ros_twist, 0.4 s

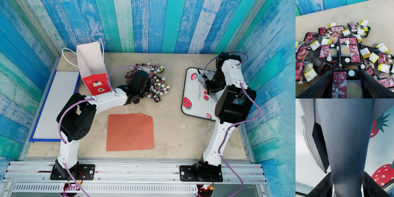R 417 -410 68, -9 -5 -99, 35 -94 2, 32. L 481 -30 96, 80 -25 -55, -31 -95 -1, 37. Camera -45 -38 839, 47 -1 -88, 1 -100 2

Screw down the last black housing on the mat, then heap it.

right_twist: {linear: {x: -0.001, y: 0.000, z: -0.001}, angular: {x: 0.01, y: 0.00, z: 0.00}}
right_gripper: {position: 0.000}
left_twist: {linear: {x: 0.000, y: 0.000, z: 0.000}, angular: {x: 0.00, y: -0.01, z: 0.00}}
left_gripper: {position: 0.035}
